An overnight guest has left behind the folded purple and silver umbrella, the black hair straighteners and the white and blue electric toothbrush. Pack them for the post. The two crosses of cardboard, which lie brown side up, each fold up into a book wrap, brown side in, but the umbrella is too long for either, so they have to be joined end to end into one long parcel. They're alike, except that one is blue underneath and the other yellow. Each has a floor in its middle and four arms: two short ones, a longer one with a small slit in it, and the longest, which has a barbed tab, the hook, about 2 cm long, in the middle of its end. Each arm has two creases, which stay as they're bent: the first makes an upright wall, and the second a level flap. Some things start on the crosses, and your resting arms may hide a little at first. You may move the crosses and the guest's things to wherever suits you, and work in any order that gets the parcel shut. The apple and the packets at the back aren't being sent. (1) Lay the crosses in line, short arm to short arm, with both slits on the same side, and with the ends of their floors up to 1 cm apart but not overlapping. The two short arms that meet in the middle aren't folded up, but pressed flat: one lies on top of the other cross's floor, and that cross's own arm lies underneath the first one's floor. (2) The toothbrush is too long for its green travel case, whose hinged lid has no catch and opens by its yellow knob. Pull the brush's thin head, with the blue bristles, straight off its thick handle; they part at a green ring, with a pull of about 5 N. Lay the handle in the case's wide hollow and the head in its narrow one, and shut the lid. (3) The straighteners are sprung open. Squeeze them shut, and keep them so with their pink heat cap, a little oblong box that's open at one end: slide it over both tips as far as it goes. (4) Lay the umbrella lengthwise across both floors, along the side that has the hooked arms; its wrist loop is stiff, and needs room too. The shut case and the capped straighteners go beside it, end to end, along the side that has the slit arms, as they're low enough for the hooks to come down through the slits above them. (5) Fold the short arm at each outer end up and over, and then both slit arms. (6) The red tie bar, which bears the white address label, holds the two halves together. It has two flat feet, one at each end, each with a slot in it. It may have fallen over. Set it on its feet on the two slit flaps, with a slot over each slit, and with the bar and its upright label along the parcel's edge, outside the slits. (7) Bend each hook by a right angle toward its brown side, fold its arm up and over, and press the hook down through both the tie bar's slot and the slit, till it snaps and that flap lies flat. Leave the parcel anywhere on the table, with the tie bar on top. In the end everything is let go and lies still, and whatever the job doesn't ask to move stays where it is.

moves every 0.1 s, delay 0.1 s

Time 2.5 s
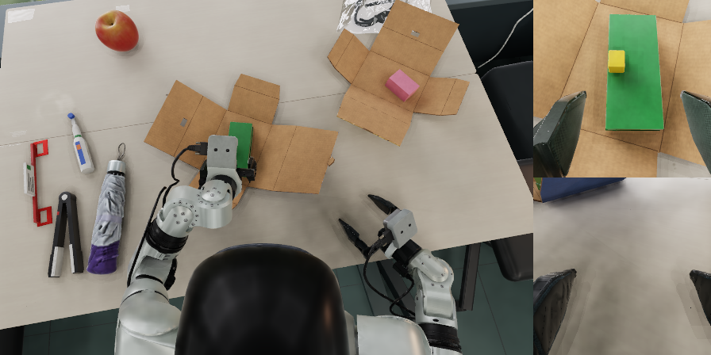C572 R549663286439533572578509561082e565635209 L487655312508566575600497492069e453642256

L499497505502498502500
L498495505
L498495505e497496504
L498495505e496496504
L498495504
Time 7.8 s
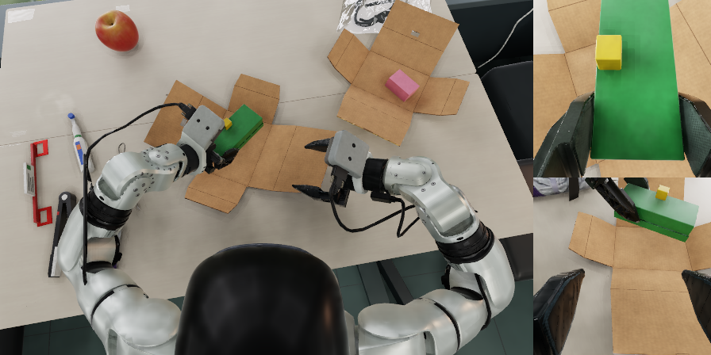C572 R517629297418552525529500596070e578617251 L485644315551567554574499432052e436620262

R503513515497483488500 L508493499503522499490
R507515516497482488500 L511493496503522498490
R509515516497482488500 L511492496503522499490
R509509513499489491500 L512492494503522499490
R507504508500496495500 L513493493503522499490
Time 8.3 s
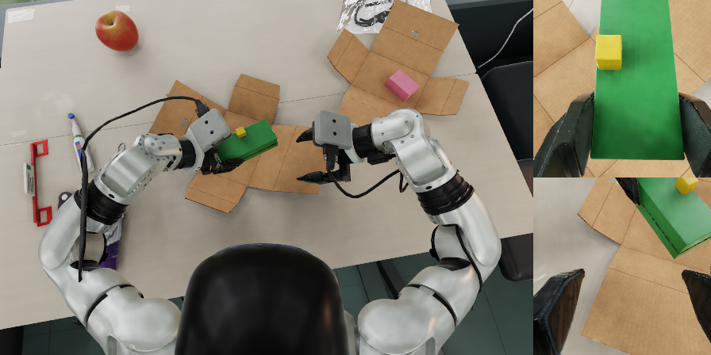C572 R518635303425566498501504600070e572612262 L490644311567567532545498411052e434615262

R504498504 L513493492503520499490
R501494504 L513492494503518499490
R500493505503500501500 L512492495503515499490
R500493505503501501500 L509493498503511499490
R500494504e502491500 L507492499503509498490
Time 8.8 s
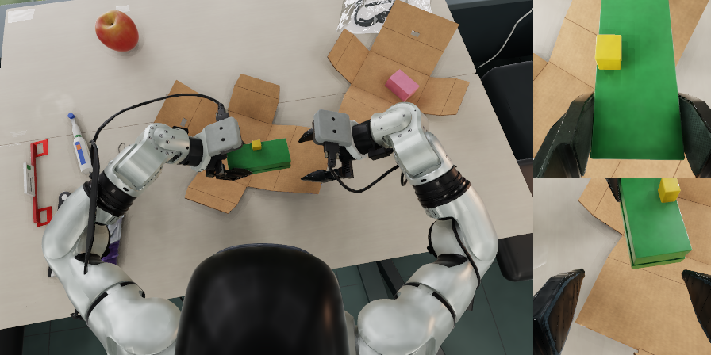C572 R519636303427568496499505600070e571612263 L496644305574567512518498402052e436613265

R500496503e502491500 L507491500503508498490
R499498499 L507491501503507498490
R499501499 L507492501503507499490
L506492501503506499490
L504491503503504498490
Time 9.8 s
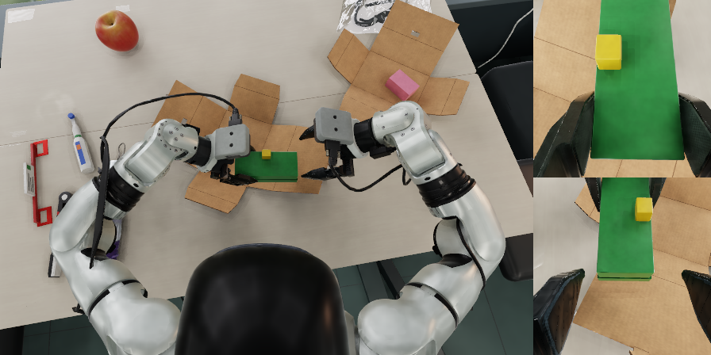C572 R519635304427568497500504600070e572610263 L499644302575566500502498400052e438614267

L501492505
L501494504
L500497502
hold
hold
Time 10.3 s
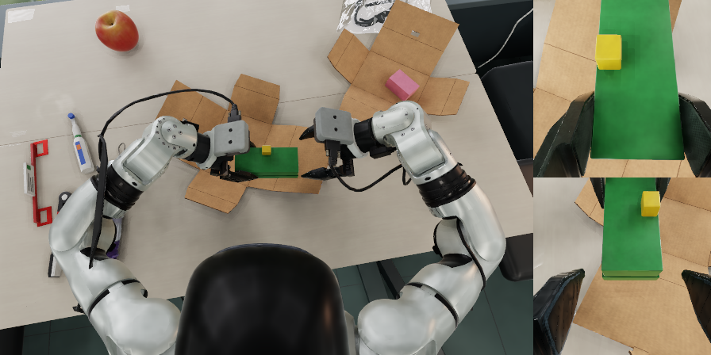C572 R519635304427568498500503600070e572610263 L499642303576565502502500400052e438613267

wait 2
R491504500
R483508500501500500500
R483509499
R486509499501500499500
R489510500
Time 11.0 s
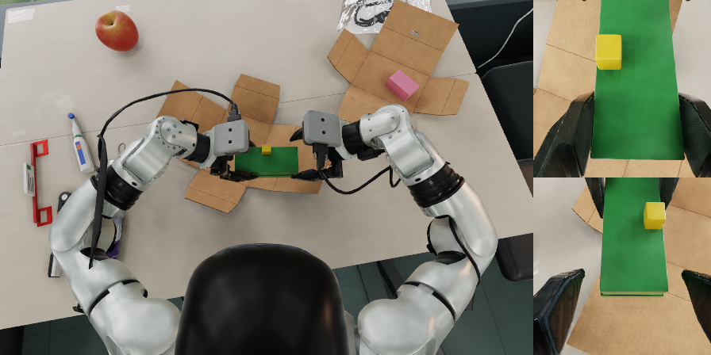C572 R514637304426568498500502600070e570611265 L499642303576565502502500400052e438613267

R489510500
R492508501
R494507500
R495507500
R494508500
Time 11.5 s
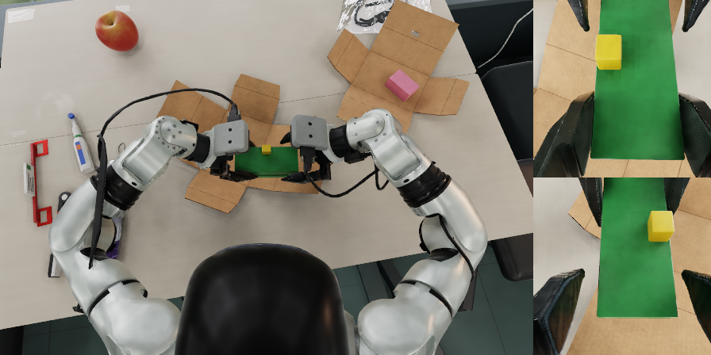C572 R510639304426568498500502600070e569613266 L499642303576565502503500400052e438613267

R494508500
R495508500
R498506500
R499504500
R500503500501500499469
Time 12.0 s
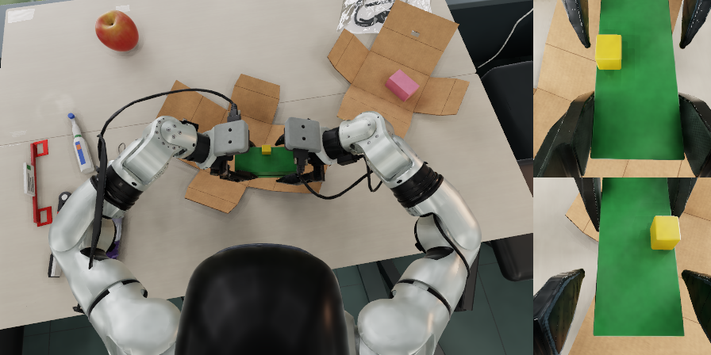C572 R508641304426568498499502600070e568614266 L499642303576565502502500400052e438613267

R500503500501500499469
R500503500500500500483
R500503500500500500492
R500502500500500500492
R501502500500500499492
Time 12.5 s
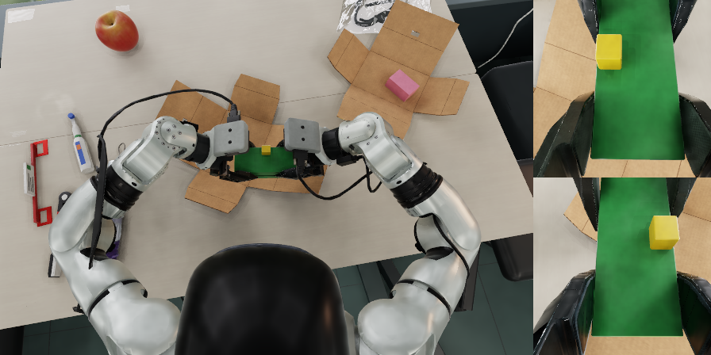C572 R508642304426568499499501600049e568614266 L499643303576565502503500400052e438613267

hold
hold
hold
hold
L501499500500500500520
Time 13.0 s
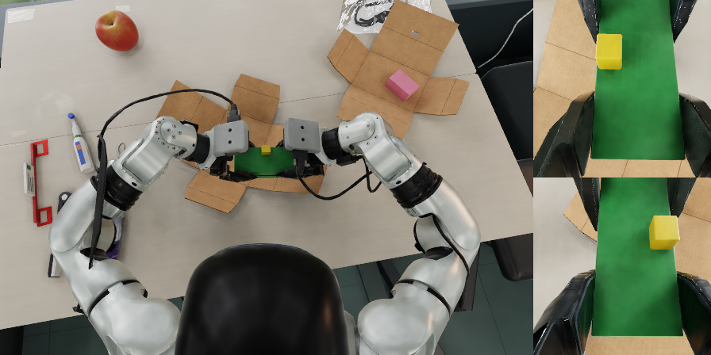C572 R508642304426568499499500600049e567614266 L499643303576566502503500400052e438613267

L501499500500500500520
R499498500 L500500500499500500512
R498495501 L500502499
R498496501 L500502499
R498496501 L500502499
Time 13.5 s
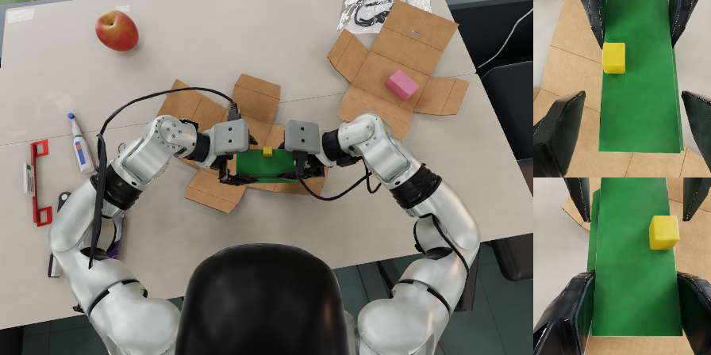C572 R509643304428569499500502600049e568614266 L499642303576565503502501400070e438613267

R498496501 L490494499
R499497500 L481485499
L475478499
L475475499
L478479508502495494500
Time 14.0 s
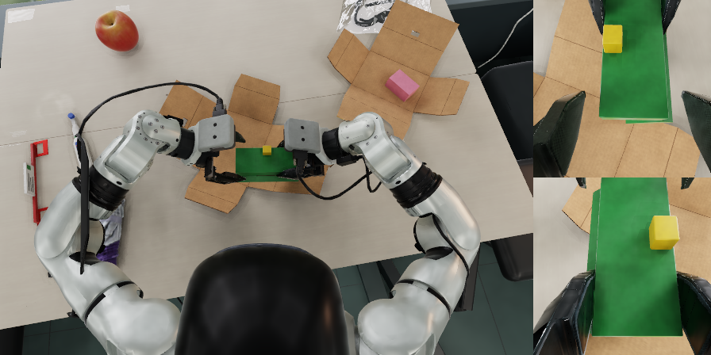C572 R508642304427569499499501600049e567614266 L493637303575566502503500400070e435610265

L482482517504489489500
L483484522505485486500
L483483524507483486500
L482483524507483486500
L482483524507483486500
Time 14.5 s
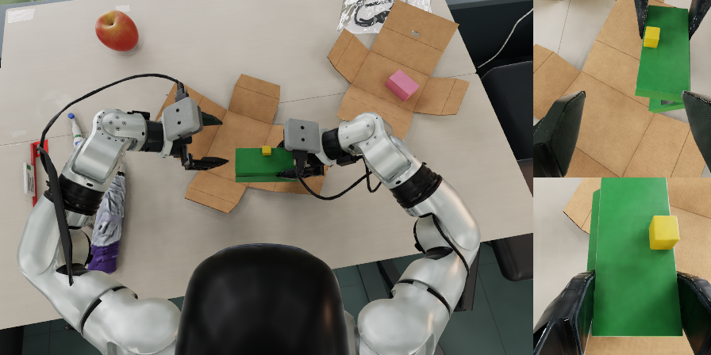C572 R508642304427569499499501600049e567614266 L485631310583553519521503402070e431610260

L480483524507482486500
L479484523507481487500
L478484522506481488500
L478484521506481489500
L477486520506480490500
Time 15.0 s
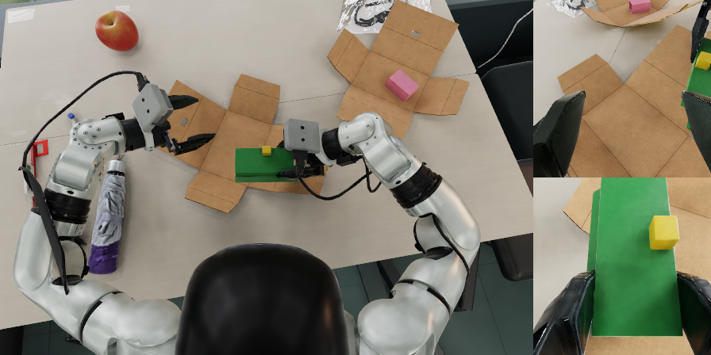C572 R508642304427569499499501600049e567614266 L477626320582534546547503412070e429613255

L476488518506479490500
L476488517506479491480
L477487515506480492480
L476489514505479494490
L475491512504479495500e499508491
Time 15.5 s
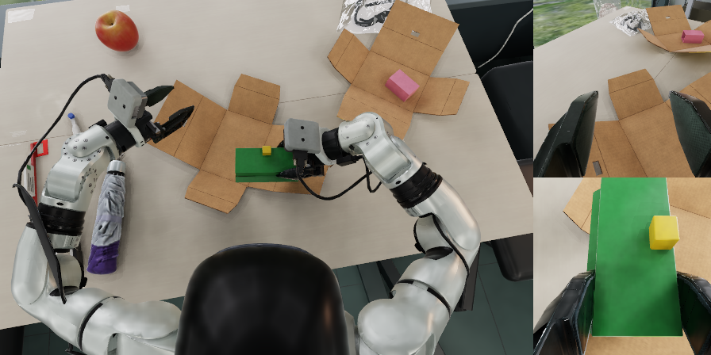C572 R508642304427569499499501600049e567614266 L467623328567520571573500432051e427615251

L474493510504479497500e499508491
L473495508503478498500
L473498505501478500500
L474500503500478500500
L472504500498478500500
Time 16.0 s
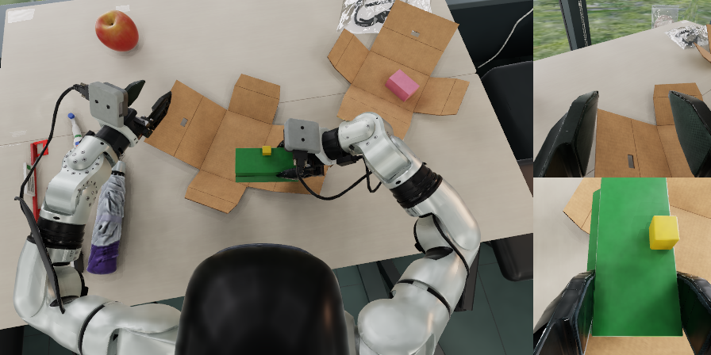C572 R508642304427569499499501600049e567614266 L455622333540516590592498460051e426618247

L469507498497478500500
L467511495495479500500
L465514493494480501500
L465517491492481501500
L465518489491482500500
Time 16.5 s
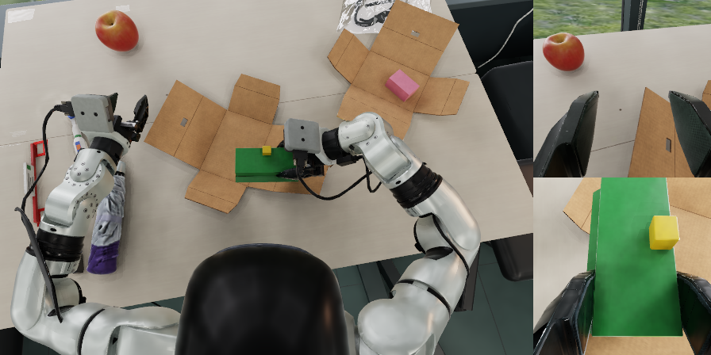C572 R508642304427569499499501600049e567614266 L441628331509524597600495492051e426619243

L475513491493488500500
L474515490492489500500
L470519488490488500500
L471519488490489500500
L472520487490490500500
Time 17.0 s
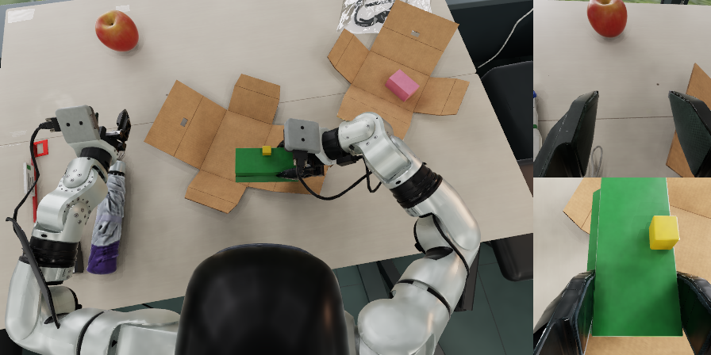C572 R508642304427569499499501600049e567614266 L429636327491537593599494512051e425618240

L470522485489490500500
L471522485489490500500
L470523484489490499500
L470524483488491499500
L471524483488492499500
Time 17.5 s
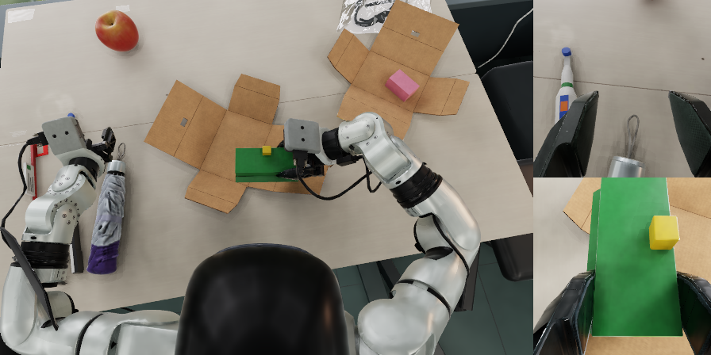C572 R508642304427569499499501600049e567614266 L417646322479551584596494527051e424618239

L480516488491495500500
L484515489492496500500
L485513490493496500500e501502501
L485513490493496500500
L487510492494497501500
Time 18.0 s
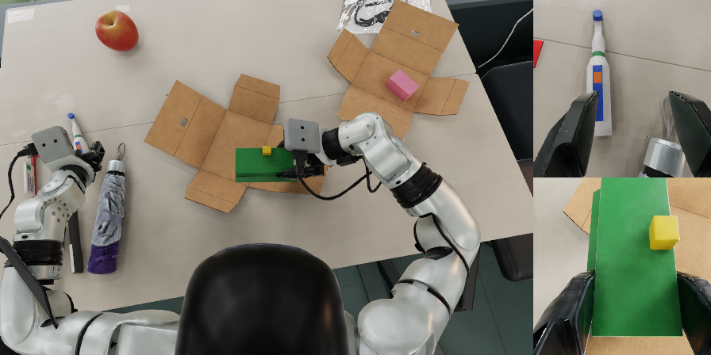C572 R508642304427569499499501600049e567614266 L410654317475562575593495535051e424617239

L487507493495498502500
L489508493496498502500
L490508493496498502500
L490507494496498502500
L491507493495499501500
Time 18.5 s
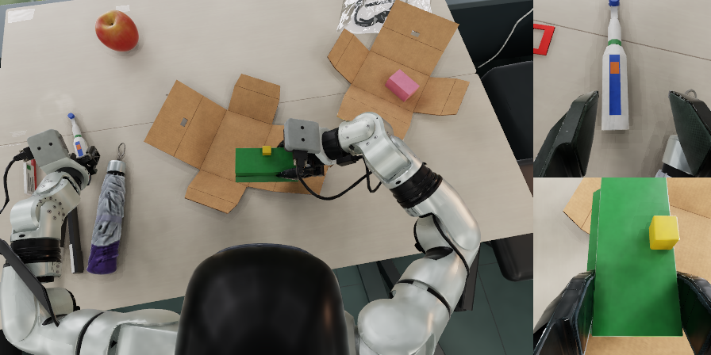C572 R508642304427569499499501600049e567614266 L406657315473565571592496539051e425618240

L492507493496499501500
L494505494497499502500
L494502496498499503500
L495501497498500503500
L495501497498500503500
L496501497498500503500
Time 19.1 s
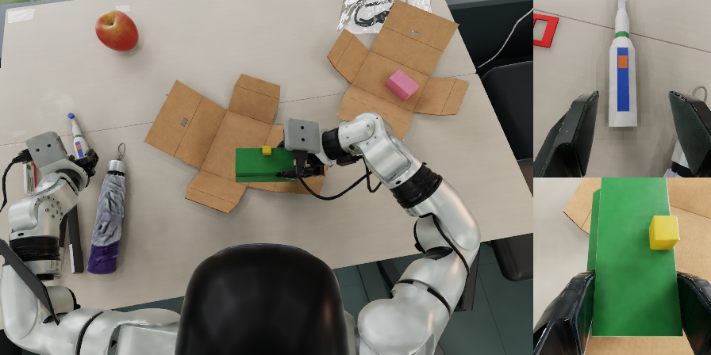C572 R508642304427569499499501600049e567614266 L405658314473567569592496540051e425618241

L496501497
L497501498
L498501498
hold
hold
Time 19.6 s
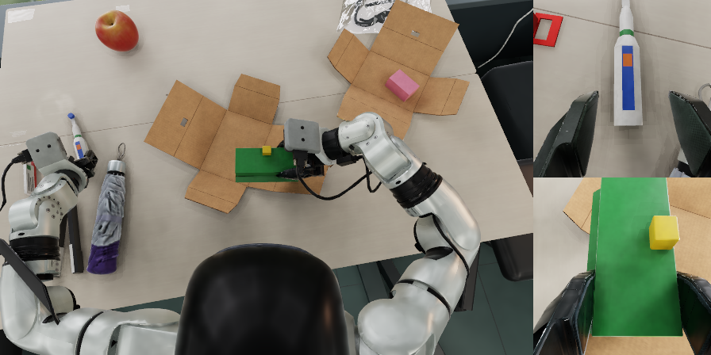C572 R508642304427569499499501600049e567614266 L404659314472568568592498540051e425618241

hold
hold
L498505502
L496509503501499500500
L496511503
L498512502
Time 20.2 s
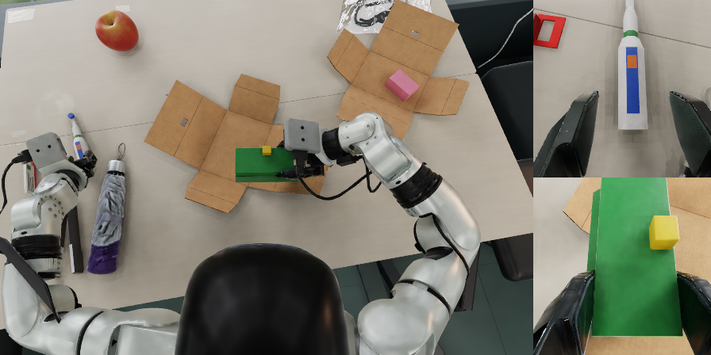C572 R508642304427569499499501600049e567614266 L403660314471567568591499540051e425618241

L499510502
L499510502
L500508502
L501509502
L501509502
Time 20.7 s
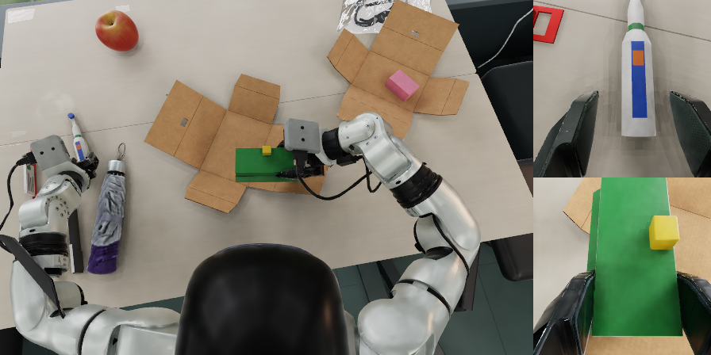C572 R508642304427569499499501600049e567614266 L402664315470567568591499541051e426620243

L501508501
L501505501
L502503501
L502502501500500499460
L503502501500500499460
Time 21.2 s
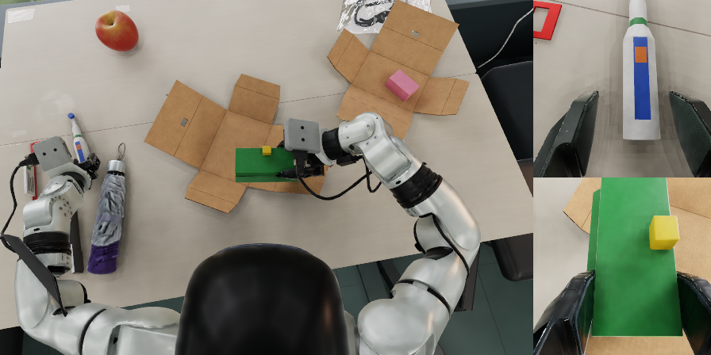C572 R508642304427569499499501600049e567614266 L402665315470567568591500541043e426621243

L503502501500500499475
L502502500500500499487
L502502500500500499487
L502502500500500499487
L501502499
L501502499
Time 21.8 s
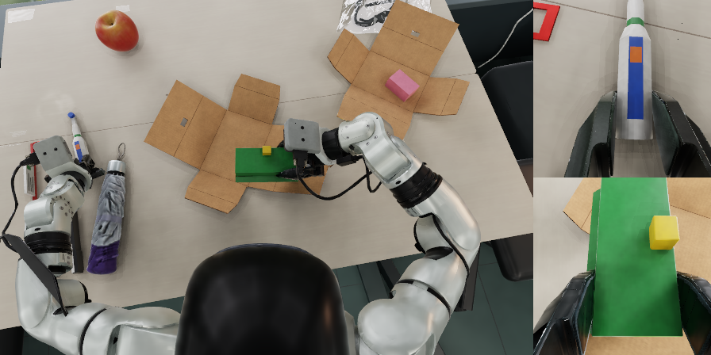C572 R508642304427569499499501600049e568613266 L402665316470567568591499541024e426621243

L501502499
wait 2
R500485500 L501485499
R500470500 L501469499
R505459497499504501490 L504455503501503500490
R510457493498508501490 L505445509503506501490
R520469487498514501490 L513454512502514500490
R526478484499518501490 L520463514502519500490
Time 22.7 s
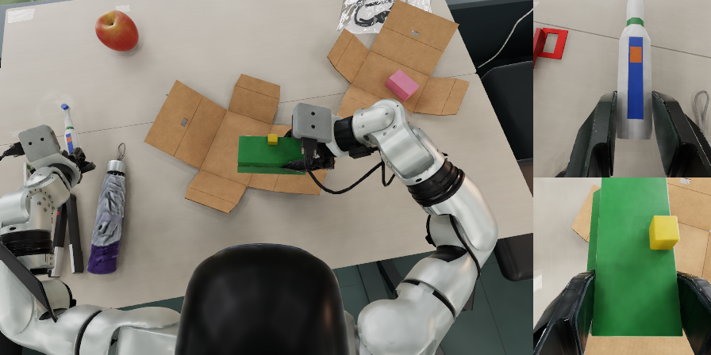C572 R512629303427569504506501600049e570608265 L404653316474568568593499536024e424615243

R532490483499520501490 L522476514501522501490
R532493483499520501490 L520485513500522503490
R534495486500520501490 L518490513500522503490
R535494488501520501490 L515494511500520503490
R525494493502514502490 L507496507501514503490
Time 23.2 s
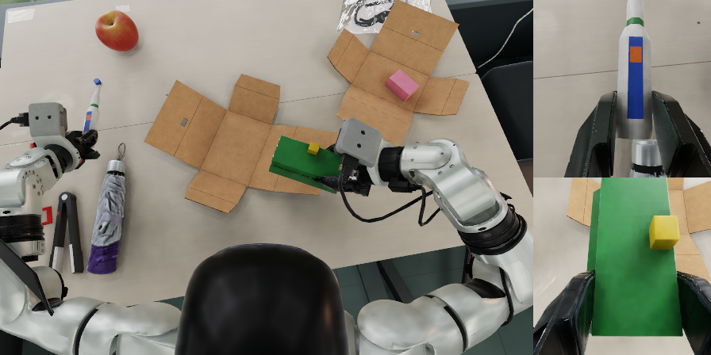C572 R528626295433570525538504592049e580605250 L417645322501568574600496502024e425609247

R525492495502513502490 L510496506501513503490
R531493496502515502490 L515495508501516502490
R529494497502514500490 L513493509502514502490
R530491498504514500490 L513495506502514502490
R535492498503515500490 L516495505502515502490
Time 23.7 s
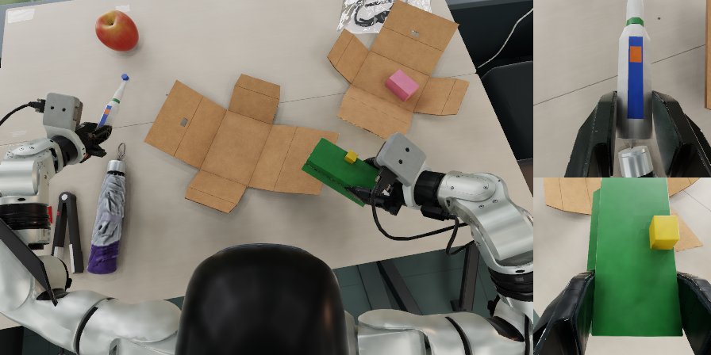C572 R540626291439569539557505582049e584606236 L424644325518568571598497479024e426609251

R536497498501515500490 L516493506502514502490
R538496500502516499490 L516493505502514502490
R540499498501516500490 L518494504502516502490
R540502498501516500490 L518494504502515502490
R541503498501516499490 L519494504502515502490
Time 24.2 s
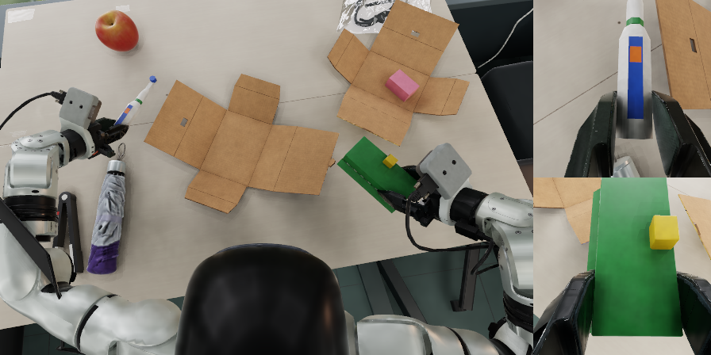C572 R555625289447568551573505568049e584609228 L433644326534568565590497456024e427609253

R542505498501517499490 L520494503502515501490
R542507498500516499490 L520493502502515501490
R542510498500516500490 L521493501502515501490
R543513498499516500490 L523493501503515501490
R543515497499515500490 L523494501503515501490
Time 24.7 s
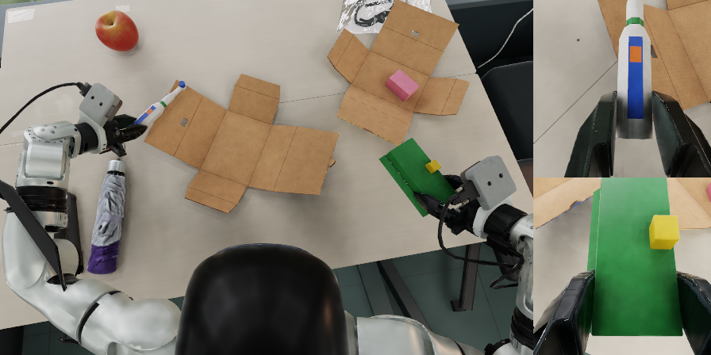C572 R572628287460567562586505550049e583612220 L443643325548568556577497437024e429609256

R542517497499514499490 L525493500503516502490
R542520497499514499490 L527492499503516501490
R541522497498514499490 L526493499502516501490
R540524496497513499490 L527493498502516501490
R540526495497513499490 L528493498503516501490
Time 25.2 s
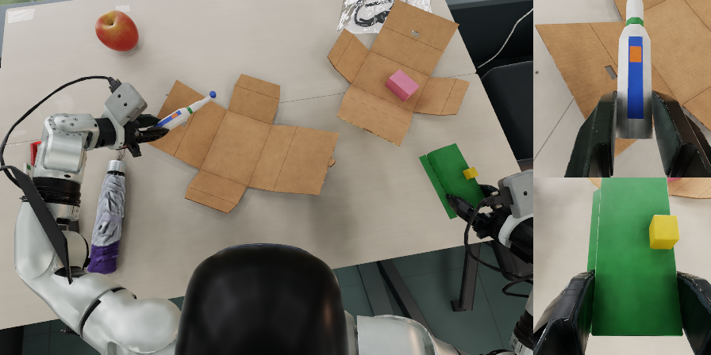C572 R588634286473566570595506531049e581616217 L455643324560567543560497420024e431610260

R539526495498513500490 L526494497503515501490
R539526496498513500490 L530492496503516501490
R539526496497513499490 L530492495503516501490
R538527495497512499490 L530492494503516501490
R538528494497512499490 L532493493503517500490
